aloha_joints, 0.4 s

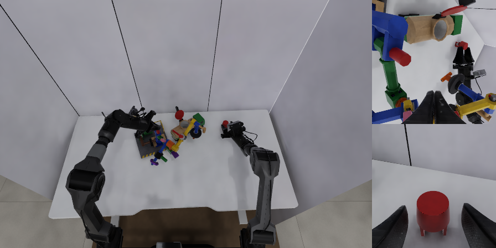R joints -2 140 -78 -36 -42 18, 581 -250 44, 87 35 -33, 38 -93 2, 53. L joints -9 103 -91 -42 60 -28, 428 120 253, 30 -64 -71, 46 -56 69, 0. Camera -105 -28 1071, 56 1 -83, 2 -100 -1
[-0.155, 1.805, -1.595, -0.739, 1.051, -0.495, 0.00, -0.032, 2.445, -1.354, -0.622, -0.740, 0.311, 0.53]

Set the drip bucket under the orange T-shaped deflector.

[-0.155, 1.805, -1.595, -0.739, 1.051, -0.495, 0.00, -0.016, 2.475, -1.410, -0.610, -0.713, 0.326, 0.53]
